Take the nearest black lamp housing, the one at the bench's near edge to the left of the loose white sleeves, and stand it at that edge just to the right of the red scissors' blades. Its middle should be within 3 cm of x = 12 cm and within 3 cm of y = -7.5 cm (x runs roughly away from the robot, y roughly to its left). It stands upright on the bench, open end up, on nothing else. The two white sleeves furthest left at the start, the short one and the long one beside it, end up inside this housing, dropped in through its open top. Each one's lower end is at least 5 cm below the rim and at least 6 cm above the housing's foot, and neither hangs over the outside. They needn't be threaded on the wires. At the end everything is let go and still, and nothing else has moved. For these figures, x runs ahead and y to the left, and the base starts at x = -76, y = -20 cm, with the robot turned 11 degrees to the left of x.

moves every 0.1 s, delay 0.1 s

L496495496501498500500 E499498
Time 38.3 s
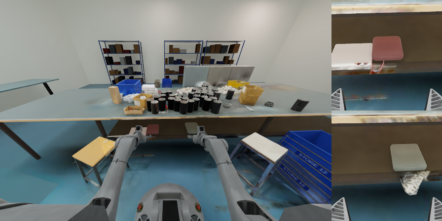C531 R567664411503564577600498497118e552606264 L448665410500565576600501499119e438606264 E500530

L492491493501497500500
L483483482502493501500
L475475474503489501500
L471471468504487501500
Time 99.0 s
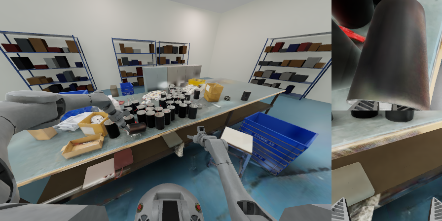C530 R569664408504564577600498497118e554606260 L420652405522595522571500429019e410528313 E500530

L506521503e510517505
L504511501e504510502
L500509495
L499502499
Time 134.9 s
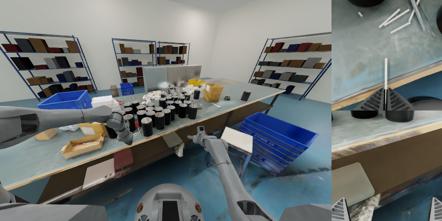C530 R569664408504564577600498497118e554606261 L427661381496595530599500511002e394530298 E500530

L500500502
L500499503
L499499503
L499499504
L499498504
L499498503
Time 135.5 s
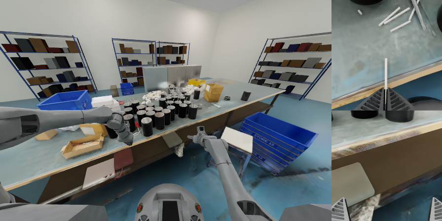C530 R569664408504564577600498497118e554606261 L428661381496595530599500512002e394531298 E500530

L499499502
L499499502
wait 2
L499500501501499500514
L500500501501500500508
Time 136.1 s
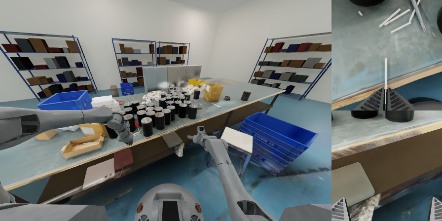C530 R569664408504564577600498497118e554606261 L427661382496595531599500513009e394531298 E500530

hold
hold
L501501499
hold
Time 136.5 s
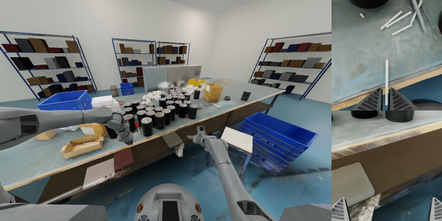C530 R569664408504564577600498497118e554606261 L427661382496595531599500512009e394531298 E500530

hold
L501501497
L501502496
L500503497
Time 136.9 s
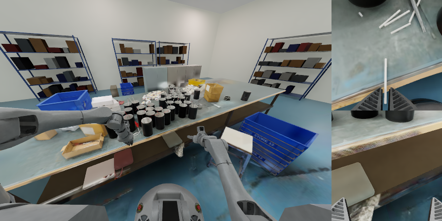C530 R569664408504564577600498497118e554606261 L428661381497595531599500512009e394531298 E500530

L499503499
L498502501
hold
hold
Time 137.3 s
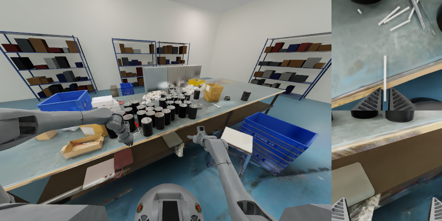C530 R569664408504564577600498497118e554606261 L428662380496595531599500512009e394531297 E500530

hold
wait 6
L500501501
hold
hold
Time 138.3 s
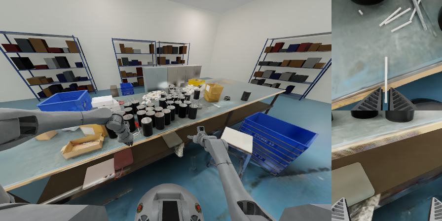C530 R569664408504564577600498497118e554606261 L428662381496595531599500512009e394531298 E500530

L500501500499500500495
L500501500499500500495
L501501498
L502500498
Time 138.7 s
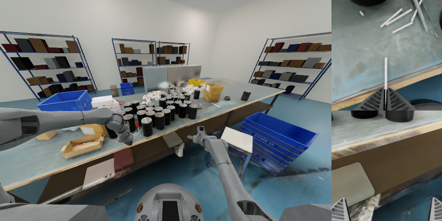C530 R569664408504564577600498497118e554606261 L427662381496595531599500512001e394531298 E500530

L502500498
L501500498
hold
hold
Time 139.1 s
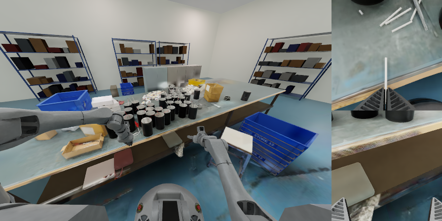C530 R569664408504564577600498497118e554606261 L427662381496595531599500512001e394531298 E500530

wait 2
L500495501
L499490503
L498484506
L499481507
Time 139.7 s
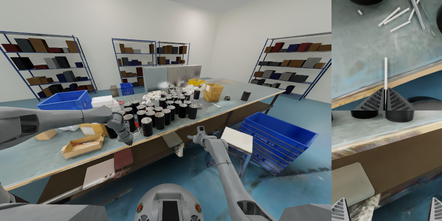C530 R569664408504564577600498497118e554606261 L428658381497595530599500512001e394529298 E500530

L503476509502499500500
L507472510
L508469510
L509469510
